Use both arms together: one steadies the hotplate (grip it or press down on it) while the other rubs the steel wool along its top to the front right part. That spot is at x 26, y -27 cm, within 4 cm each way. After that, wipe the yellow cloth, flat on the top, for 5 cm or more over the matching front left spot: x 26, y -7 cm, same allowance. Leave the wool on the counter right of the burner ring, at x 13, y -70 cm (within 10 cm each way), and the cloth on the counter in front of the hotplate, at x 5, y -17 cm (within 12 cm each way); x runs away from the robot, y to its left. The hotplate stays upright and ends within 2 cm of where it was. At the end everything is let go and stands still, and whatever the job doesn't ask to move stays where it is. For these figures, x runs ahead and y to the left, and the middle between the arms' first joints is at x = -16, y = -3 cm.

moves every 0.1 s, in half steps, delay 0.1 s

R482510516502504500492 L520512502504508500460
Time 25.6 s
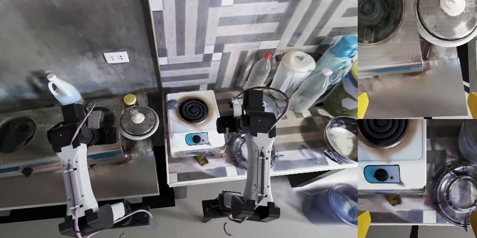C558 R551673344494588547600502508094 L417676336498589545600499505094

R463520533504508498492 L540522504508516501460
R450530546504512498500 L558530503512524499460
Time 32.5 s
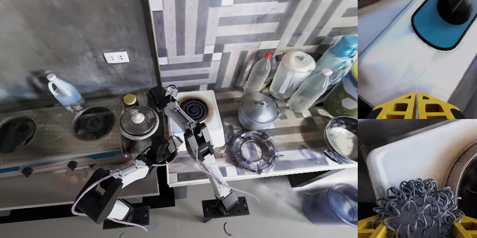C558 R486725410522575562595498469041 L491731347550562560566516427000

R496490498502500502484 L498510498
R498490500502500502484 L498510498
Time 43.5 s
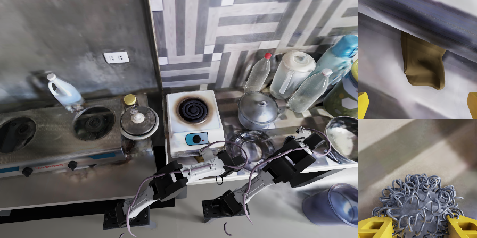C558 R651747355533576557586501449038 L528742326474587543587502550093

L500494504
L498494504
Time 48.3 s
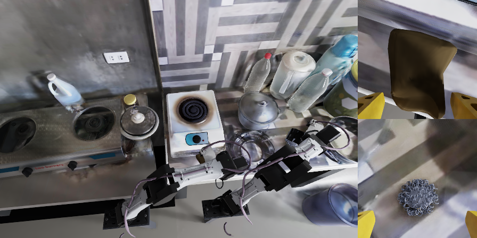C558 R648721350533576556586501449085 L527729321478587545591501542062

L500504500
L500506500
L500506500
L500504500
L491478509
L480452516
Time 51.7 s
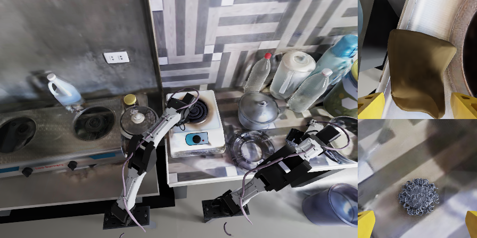C558 R648721350533576556586501448085 L490724379483593533590502543062

L518518437487502493490
L525512420487502493490
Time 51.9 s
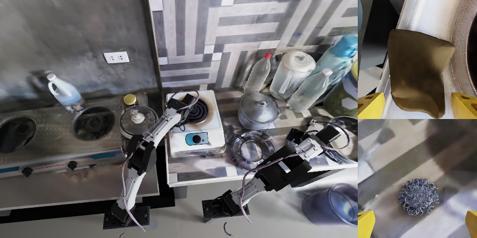C558 R648721350533576556586501448085 L490725377483593532590502543062

L530512410485502493490
L532514411485500491490
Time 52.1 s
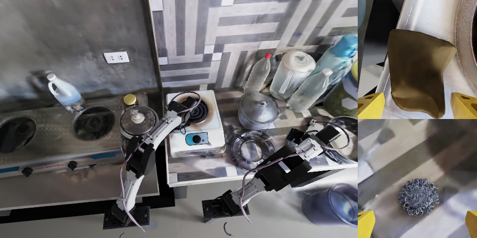C558 R648721350533576556586501448085 L491724372482593531591503542062

L530516412487500491490
L530506412489500491490
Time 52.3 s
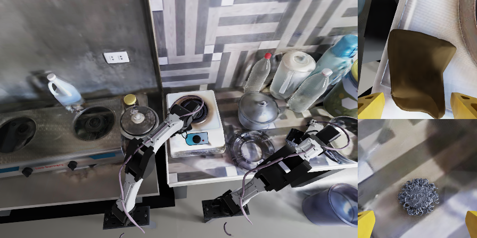C558 R648721350533576556586501448085 L493724366482594530591504542062

L530496408491500493490
L533486407497504494490
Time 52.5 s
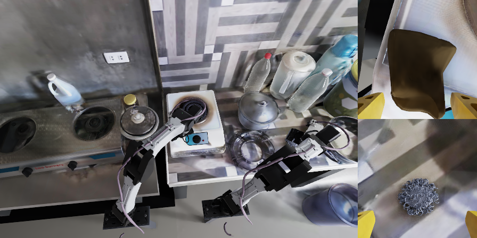C558 R648721350533576556586501448085 L495724360483594530591503541062

L528476408502506496490
L519470423504506498490
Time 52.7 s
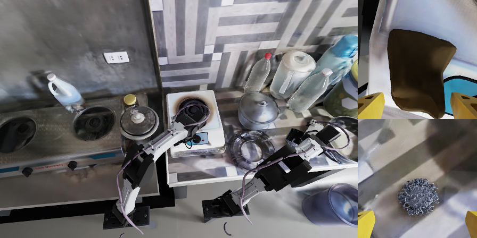C558 R648721350533576556586501448085 L499723353484594529592503539062

L518478429506510499490
L519492427506516501490
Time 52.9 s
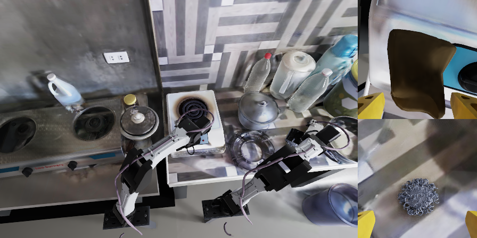C558 R648721350533576556586501448085 L502721346486594531594502535062

L525502422506520501490
L519502444504516500490
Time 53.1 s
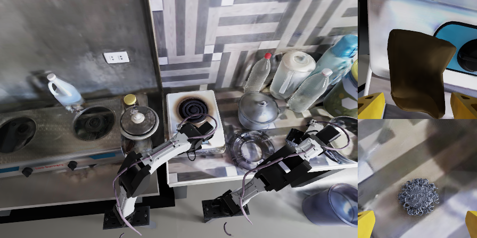C558 R648721350533576556586501448085 L504720340487593533595503530062

L519512447504514500490
L521524448506514499490
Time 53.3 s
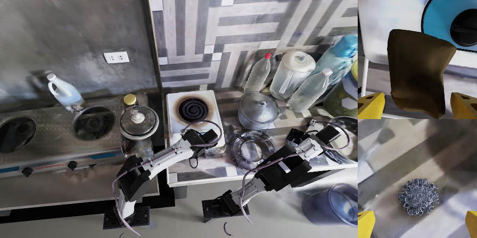C558 R648721350533576556586501448085 L507721335489593535597503524062

L528532434506516501490
L519522449504512500490
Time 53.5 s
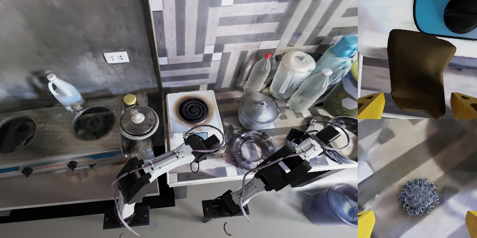C558 R648721350533576556586501448085 L510723330491592537598502519062

L515534465502506500490
L516550475
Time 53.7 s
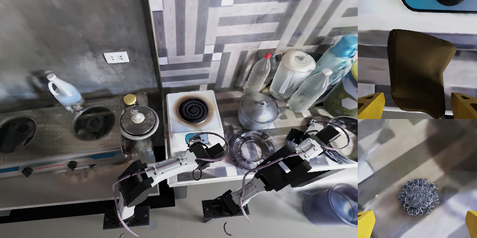C558 R648721350533576556586501448085 L513725326492592538599503515062

L516570473502500500490
L511566473
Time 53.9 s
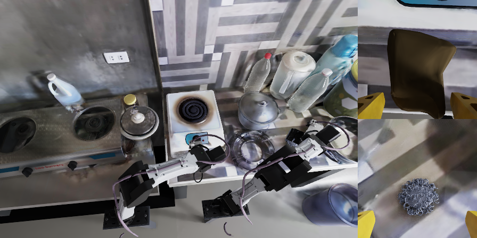C558 R648721350533576556586501448085 L516727324495591540599499514062

L504582476495500510490
L506592482495498508490
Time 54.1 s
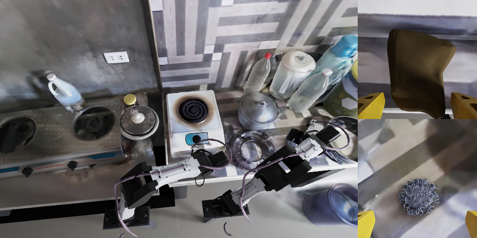C558 R648721350533576556586501448085 L518731322496591541599498512062

L508598483497498508490
L496596482495498510490
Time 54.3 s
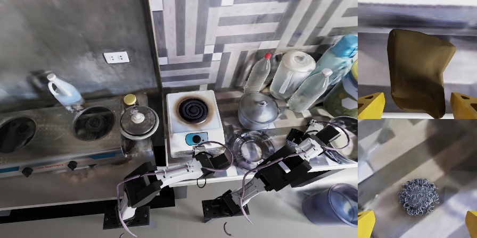C558 R648721350533576556586501448085 L520737322497591541599498512062

L489586487495496508490
L485562493497496508490
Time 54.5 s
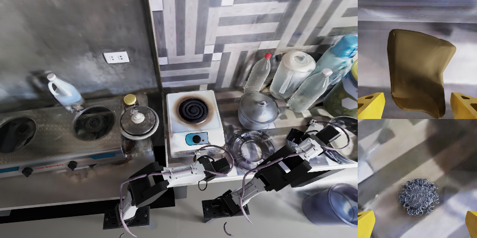C558 R648721350533576556586501448085 L521743320496591541599499512062

L483542492497498508490
L485530493497498506490
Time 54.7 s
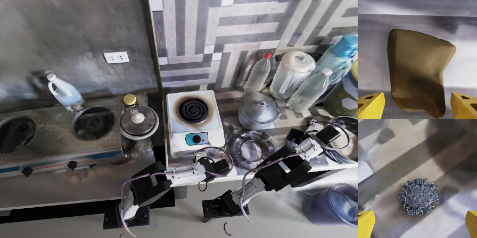C558 R648721350533576556586501448085 L521746320495591540599500513062

L484526495497498506490
L484526495497498506534
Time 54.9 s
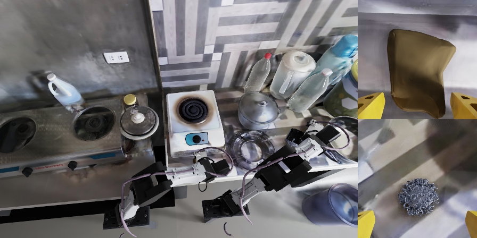C558 R648721350533576556586501448085 L521746320495591541599499513062

L484524495497498506534
L486522495497498506519
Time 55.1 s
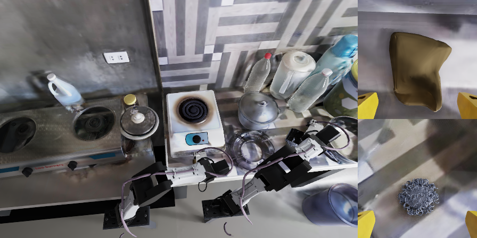C558 R648721350533576556586501448085 L521747320494591541599500513084

L492516495
L500494500
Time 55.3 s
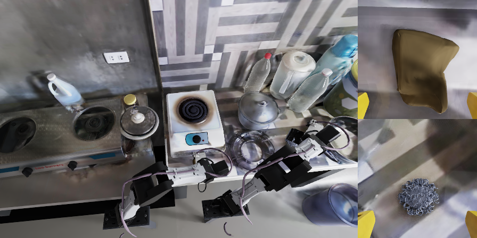C558 R648721350533576556586501448085 L520748320493591540599502514093

L508474505
L507450509
